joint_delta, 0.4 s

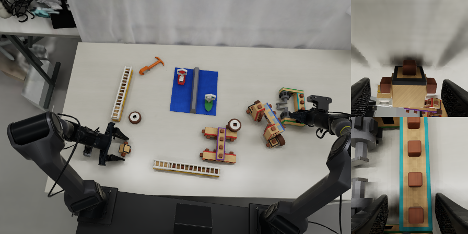R joints -29 122 -67 50 25 -72, 426 -462 30, 50 8 -86, 1 -100 -9, 51. L joints 28 111 -32 -51 54 -16, 199 251 31, 0 -71 -70, 100 -1 1, 78. Camera -38 35 950, 39 3 -92, 11 -99 2

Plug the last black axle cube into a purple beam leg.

R500500500500500500501 L487512507477480515501
